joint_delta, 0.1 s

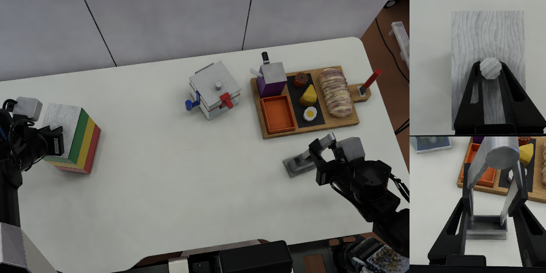R joints 26 64 -32 -5 -11 8, 262 -241 166, 86 19 -48, 21 -98 -1, 46. L joints 14 98 -86 36 -20 23, 392 374 183, 65 -18 -74, -27 -96 0, 20. Camera 71 65 922, 32 -5 -95, -15 -99 0

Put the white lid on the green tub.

R500500500500500500497 L499499518484501498486
